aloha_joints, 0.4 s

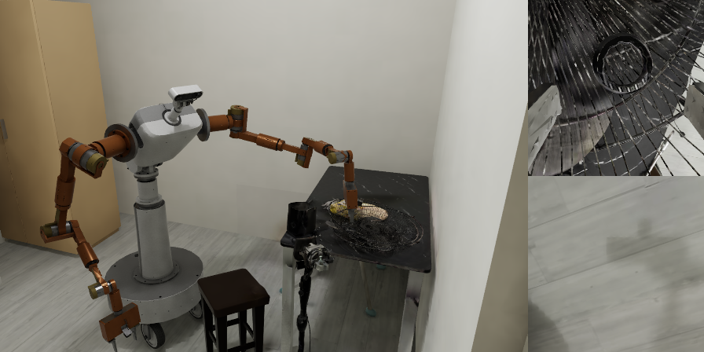R joints 116 -89 -68 -78 11 52 -8, 392 -428 -340, 12 0 -99, 1 -100 0, 84. L joints -37 57 -17 -47 -72 87 -66, 981 400 139, 12 1 -99, 58 -81 7, 57. Base. Camera 1727 -1077 920, -61 72 -34, 76 65 0
[-0.648, 0.997, -0.299, -0.827, -1.252, 1.520, -1.153, 0.68, 2.023, -1.553, -1.194, -1.370, 0.186, 0.913, -0.148, 1.00, 0.000, 0.000, 0.000]

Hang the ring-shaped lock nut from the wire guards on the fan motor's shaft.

[-0.640, 1.005, -0.303, -0.806, -1.254, 1.503, -1.150, 0.67, 2.023, -1.553, -1.194, -1.370, 0.186, 0.913, -0.148, 1.00, 0.000, 0.000, 0.000]
